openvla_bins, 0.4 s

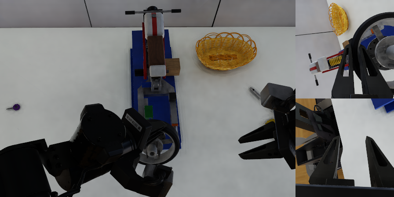R 185 91 500, -76 36 55, 27 -59 76, 38. L 21 57 492, 69 -21 69, -29 80 53, 13. Camera 684, 0 -45 -89

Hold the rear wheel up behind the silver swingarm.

66 126 138 121 106 95 99 127 128 128 128 127 128 0
